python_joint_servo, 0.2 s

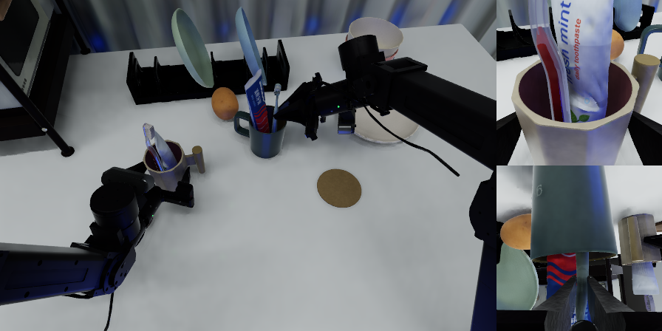R joints 8 127 104 -33 -51 138, 502 -107 128, 25 82 -52, -94 34 8, 10. L joints -20 110 39 57 -1 0, 445 137 59, 89 -35 -29, -37 -93 -1, 87. Camera 82 15 598, 54 -7 -84, -14 -99 0
right.servo_j([0.137, 2.216, 1.814, -0.568, -0.885, 2.409])
right.gripper.move(0.010)
left.servo_j([-0.357, 1.925, 0.678, 0.997, -0.013, 0.004])
left.gripper.move(0.087)

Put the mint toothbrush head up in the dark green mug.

right.servo_j([0.140, 2.218, 1.807, -0.554, -0.873, 2.398])
right.gripper.move(0.000)
left.servo_j([-0.357, 1.937, 0.683, 1.002, -0.009, 0.010])
left.gripper.move(0.088)
